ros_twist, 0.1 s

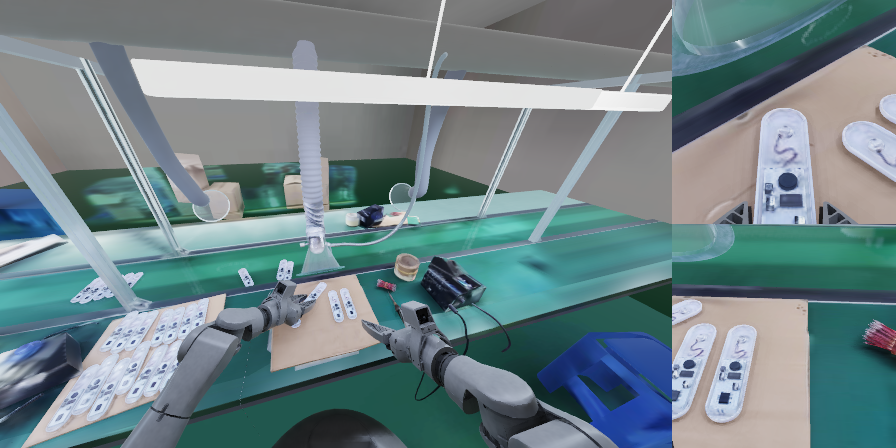R 403 -127 106, 79 25 -57, 30 -95 0, 119. L 533 121 24, 70 -42 -58, -51 -86 0, 35. Base. Camera 43 25 640, 87 -1 -49, 0 -100 1

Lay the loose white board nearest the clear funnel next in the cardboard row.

right_twist: {linear: {x: 0.000, y: 0.000, z: 0.000}, angular: {x: 0.00, y: 0.00, z: 0.00}}
right_gripper: {position: 0.120}
left_twist: {linear: {x: 0.000, y: 0.000, z: 0.000}, angular: {x: 0.00, y: 0.00, z: 0.00}}
left_gripper: {position: 0.028}
cmd_vel: {linear: {x: 0.000, y: 0.000}, angular: {z: 0.00}}
